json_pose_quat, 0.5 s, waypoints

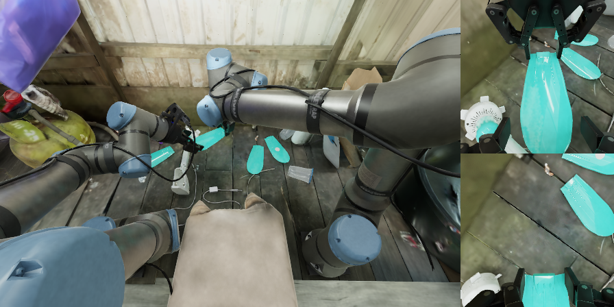R 445 15 164, 1 -5 -100, -82 -58 2, 52. L 372 120 177, 37 -52 -77, -81 -59 1, 87. Camera -118 0 765, 59 -2 -81, -1 -100 1
{"right": {"position": [0.445, 0.015, 0.164], "rotation": [0.018, 0.888, -0.458, 0.016], "gripper": 0.052}, "left": {"position": [0.372, 0.120, 0.177], "rotation": [0.159, 0.837, -0.427, 0.303], "gripper": 0.087}}

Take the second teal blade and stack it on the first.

{"right": {"gripper": 0.040}, "left": {"position": [0.383, 0.102, 0.159], "rotation": [0.159, 0.839, -0.424, 0.302], "gripper": 0.060}}
